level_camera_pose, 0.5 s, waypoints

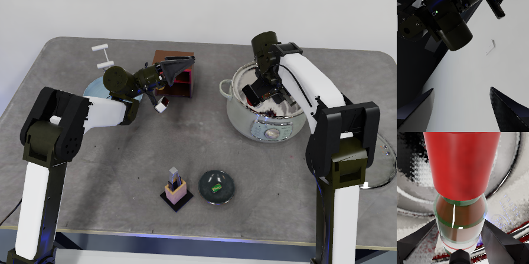R 238 607 600, 30 84 45, -50 -26 83, 42. L -15 478 567, 92 -34 20, 1 54 84, 55. Camera 726, 1 81 58, 100 -1 0
R559652400530584545450474583042 L496619392592466520501554584055

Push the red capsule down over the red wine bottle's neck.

R561652400533583544450476583000
